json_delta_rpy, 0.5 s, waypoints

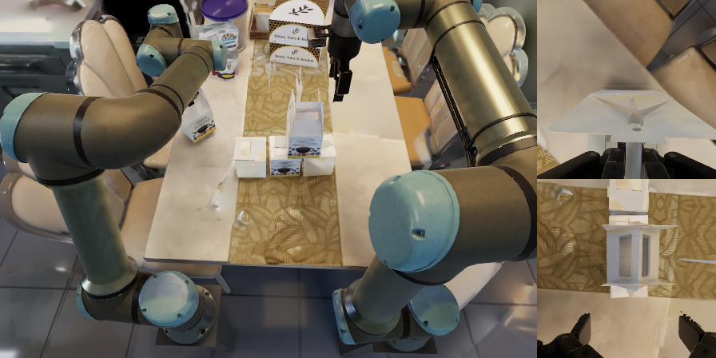R 511 -98 358, 0 0 -100, 100 6 0, 88. L 659 362 160, 0 0 -100, 70 71 0, 10. Camera -146 49 942, 53 3 -85, 3 -100 -2

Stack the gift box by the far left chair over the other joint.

{"right": {"position": {"x": -6.5, "y": -103.0, "z": 10.4}, "rotation": {"roll": -0.1, "pitch": 0.0, "yaw": 0.0}, "grip": 0.99}, "left": {"position": {"x": 0.0, "y": 0.0, "z": -0.1}}}
